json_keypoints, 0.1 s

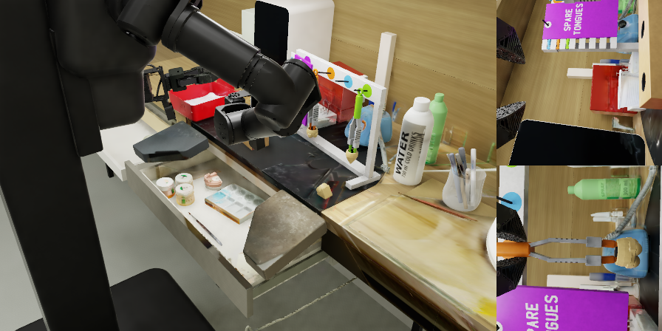R 492 -162 218, 99 -10 1, 10 99 -2, 18. L 397 183 202, 91 -40 11, 41 91 -5, 48. Camera -380 -1075 737, 49 70 -52, 81 -58 -1
{"right": {"points": [373.0, -149.2, 217.7, 490.3, -180.6, 218.6, 494.3, -142.9, 218.1]}, "left": {"points": [288.0, 231.1, 187.9, 410.9, 213.7, 199.8, 383.1, 151.9, 203.3]}}

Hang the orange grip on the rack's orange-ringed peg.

{"right": {"points": [385.7, -150.1, 213.2, 503.9, -173.1, 214.4, 506.1, -153.2, 214.3]}, "left": {"points": [288.0, 231.1, 187.8, 410.8, 213.5, 199.8, 383.1, 151.9, 203.2]}}
